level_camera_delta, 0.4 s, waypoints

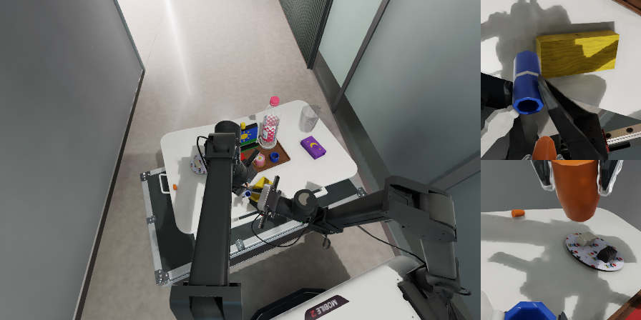R 22 632 294, -91 11 39, 35 -29 89, 22. L 16 548 287, 27 95 19, 61 -32 72, 11. Camera 709, 0 83 56, 100 0 0

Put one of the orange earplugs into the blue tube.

R500500500500500500478 L507521487484487493489
